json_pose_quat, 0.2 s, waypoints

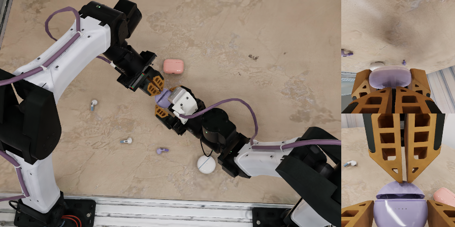R 290 32 93, 64 73 -24, 77 -62 14, 49. L 306 54 121, -31 -60 -74, 78 -60 16, 0. Camera 18 16 802, 31 0 -95, 4 -100 1
{"right": {"position": [0.290, 0.032, 0.093], "rotation": [0.214, -0.693, -0.377, -0.576], "gripper": 0.049}, "left": {"position": [0.306, 0.054, 0.121], "rotation": [0.226, 0.849, 0.386, -0.283], "gripper": 0.000}}

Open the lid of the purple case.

{"right": {"position": [0.290, 0.032, 0.096], "rotation": [0.216, -0.690, -0.374, -0.580], "gripper": 0.042}, "left": {"position": [0.306, 0.059, 0.111], "rotation": [0.207, 0.848, 0.390, -0.293]}}
